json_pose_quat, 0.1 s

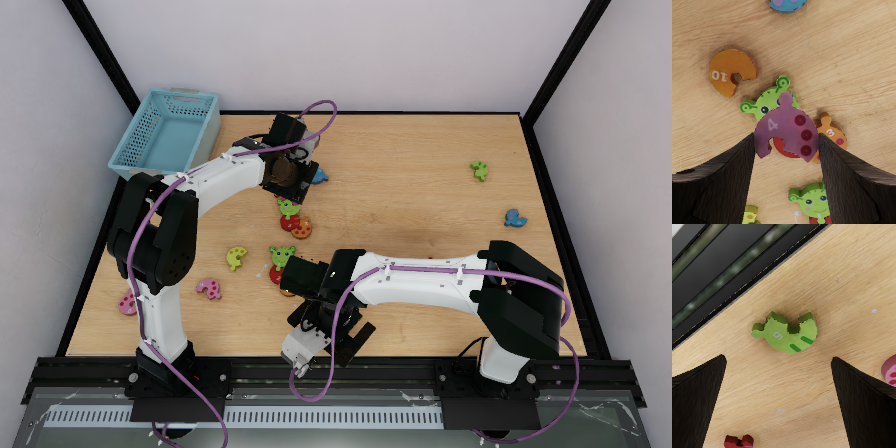R 94 -10 60, -22 15 -97, 62 78 -2, 86. L 411 100 81, 46 -19 -87, -43 -90 -3, 50. Camera -119 -3 849, 50 0 -86, 0 -100 0
{"right": {"position": [0.094, -0.010, 0.060], "rotation": [0.127, -0.330, -0.935, -0.033], "gripper": 0.086}, "left": {"position": [0.411, 0.100, 0.081], "rotation": [0.040, 0.942, -0.218, 0.253], "gripper": 0.050}}

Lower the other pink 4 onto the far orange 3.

{"right": {"position": [0.096, -0.008, 0.063], "rotation": [0.123, -0.328, -0.936, -0.040]}, "left": {"position": [0.412, 0.069, 0.069], "rotation": [0.054, 0.935, -0.267, 0.225], "gripper": 0.036}}
